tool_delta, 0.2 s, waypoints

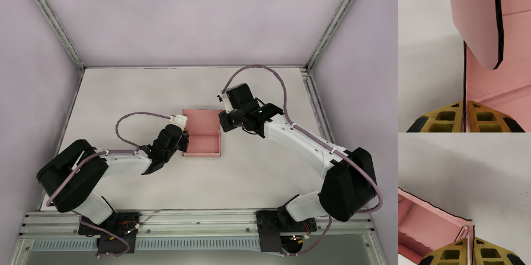R 95 692 452, -29 79 53, 90 3 44, 1. L -64 772 442, 30 53 79, 94 -2 -34, 1. Camera 852, 0 87 49, 100 0 0

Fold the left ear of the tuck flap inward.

R506505503484503516499 L502505505518501491499
